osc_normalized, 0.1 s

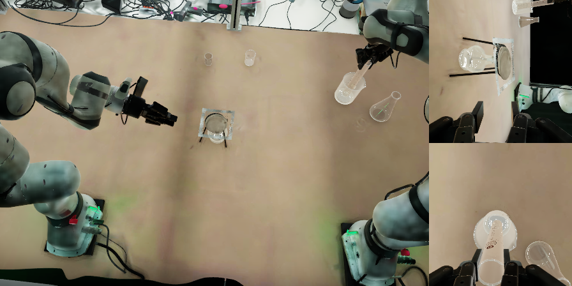R 621 -502 220, 1 -1 -100, 19 -98 1, 31. L 332 207 175, -13 -93 -34, -4 -34 94, 40. Camera -230 22 1211, 43 2 -90, 9 -100 2

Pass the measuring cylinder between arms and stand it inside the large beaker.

[-0.001, 0.002, 0.001, 0.000, 0.000, 0.000, 1.00, 0.000, 0.000, 0.000, 0.000, 0.000, 0.000, 0.10]
